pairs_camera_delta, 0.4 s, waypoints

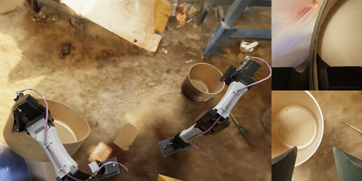R 566 -50 882, 39 -14 91, 78 57 -25, 66. L -558 180 658, -93 24 28, 29 1 96, 8. Camera 1114, 0 -41 -91

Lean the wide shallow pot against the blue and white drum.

R: position x=+0 y=+0 z=+0 | L: position x=-1 y=+2 z=-1 rotation rx=+1.4 ry=+0.2 rz=-0.7 grip=+20
